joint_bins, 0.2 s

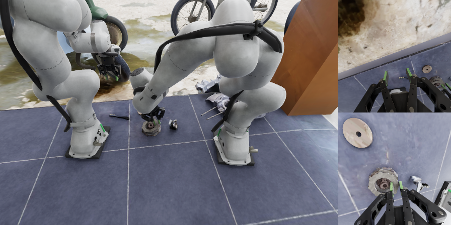R joints -30 -29 116 -141 34 137 44, 79 26 52, 5 -20 -98, 26 -94 21, 22. L joints 22 -26 -34 -162 -21 138 11, 347 337 160, 0 0 -100, -3 -100 0, 62. Camera -610 -80 788, 72 4 -69, 5 -100 0

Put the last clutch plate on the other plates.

130 130 122 129 124 126 130 108 128 128 128 128 128 128 128 180
